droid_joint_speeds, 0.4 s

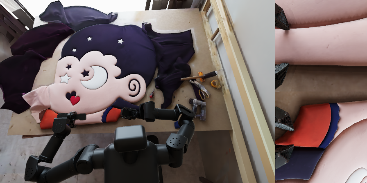R joints -48 -36 70 -133 -58 65 -16, 319 83 28, 28 61 -74, 96 -25 16, 33. L joints 52 66 36 -128 -29 23 -80, 280 484 12, 5 13 -99, -100 0 -6, 71. Camera 62 -49 1214, 35 -1 -94, -7 -100 -2

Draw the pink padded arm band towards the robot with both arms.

[0.06, 0.00, -0.02, -0.09, -0.07, 0.06, -0.12, 0.75, 0.09, -0.14, 0.11, -0.08, -0.07, -0.07, -0.05, 0.37]
